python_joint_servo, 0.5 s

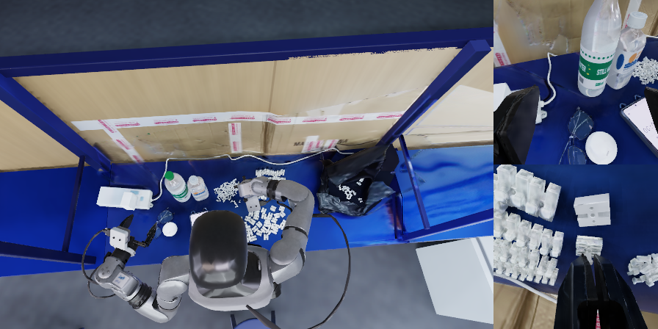R joints -77 -36 87 8 -50 -21 59, 311 -74 22, 37 -9 -93, -13 98 -15, 4. L joints 17 20 75 -39 -21 46 -80, 163 281 181, 89 -36 -29, -37 -93 4, 80. Camera -34 -40 1026, 40 -2 -91, -7 -100 0
right.servo_j([-1.351, -0.625, 1.522, 0.139, -0.869, -0.370, 1.036])
right.gripper.move(0.004)
left.servo_j([0.305, 0.347, 1.301, -0.689, -0.370, 0.810, -1.394])
left.gripper.move(0.080)

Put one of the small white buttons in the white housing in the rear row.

right.servo_j([-1.180, -0.791, 1.504, -0.106, -1.102, -0.112, 0.882])
right.gripper.move(0.000)
